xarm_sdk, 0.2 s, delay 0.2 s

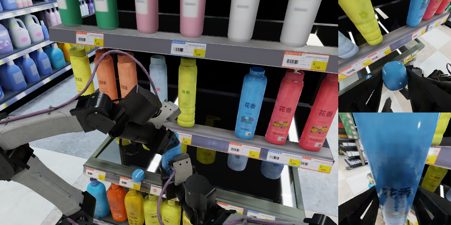R 189 1 208, 77 64 -4, 64 -76 4, 56. L 182 4 329, 66 -44 -61, -54 -84 2, 45. Camera -325 -160 765, 80 26 -55, 31 -95 0
right.set_servo_cartesian([189.0, 1.1, 207.9, 139.5, -86.8, 80.6])
right.set_gripper_position(536)
left.set_servo_cartesian([182.0, 4.0, 329.0, 178.5, -52.3, -31.5])
left.set_gripper_position(424)

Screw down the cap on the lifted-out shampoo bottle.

right.set_servo_cartesian([180.8, 9.4, 221.2, 79.5, -88.6, 157.7])
right.set_gripper_position(149)
left.set_servo_cartesian([174.5, 1.6, 331.9, 181.2, -51.6, -51.6])
left.set_gripper_position(0)
